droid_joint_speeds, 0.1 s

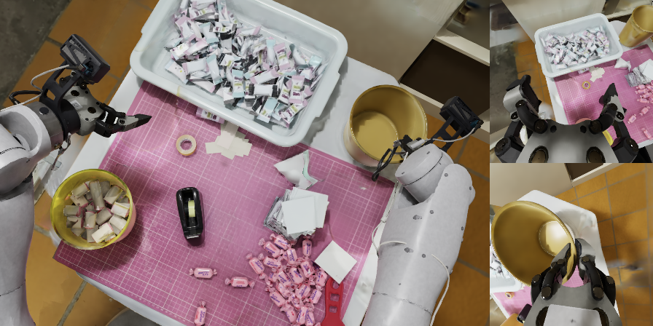R joints -30 -96 91 -31 -82 20 49, 658 -174 95, 50 2 -87, -28 -94 -18, 6. L joints 84 -84 -117 -118 61 -35 -69, 455 341 262, 79 -22 -57, -29 -96 -2, 121. Camera 288 20 1014, 20 10 -98, 46 -89 0

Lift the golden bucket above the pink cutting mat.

[-0.01, 0.00, 0.01, -0.01, 0.00, -0.01, 0.01, 1.00, 0.00, 0.00, 0.00, 0.00, 0.00, 0.00, 0.00, 0.00]
